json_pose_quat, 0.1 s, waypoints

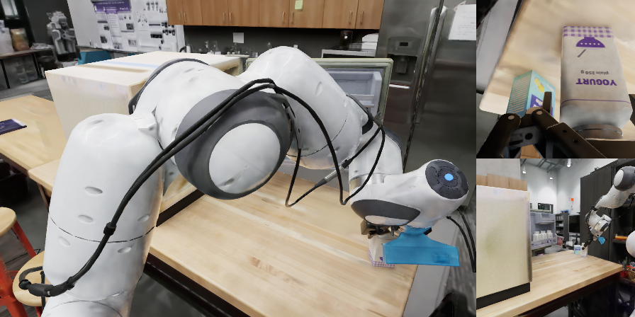R 585 -339 80, 54 19 -82, -35 94 0, 75. Camera -130 -322 622, 78 44 -44, 47 -88 -4
{"arm": {"position": [0.585, -0.339, 0.080], "rotation": [0.294, -0.168, 0.939, 0.051], "gripper": 0.075}}

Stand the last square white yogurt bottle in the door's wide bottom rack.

{"arm": {"position": [0.584, -0.338, 0.081], "rotation": [0.295, -0.164, 0.940, 0.051], "gripper": 0.034}}
